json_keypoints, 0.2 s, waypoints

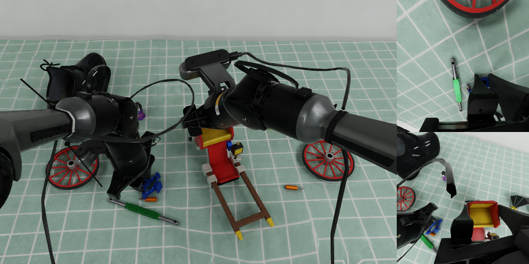R 431 22 112, 56 22 -80, 35 -94 -1, 72. L 342 165 14, 4 -6 -100, 91 -40 6, 21. Camera 12 52 577, 63 -1 -77, -1 -100 1
{"right": {"points": [364.0, -4.2, 207.6, 415.1, 65.2, 112.2, 447.0, -21.2, 110.9]}, "left": {"points": [337.0, 172.8, 133.8, 360.2, 157.0, 15.3, 322.8, 173.3, 12.9]}}

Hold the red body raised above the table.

{"right": {"points": [364.2, -4.3, 207.7, 422.0, 46.1, 111.9, 440.0, -2.4, 111.2]}, "left": {"points": [338.6, 172.9, 136.5, 352.9, 161.8, 17.4, 334.6, 169.9, 16.1]}}
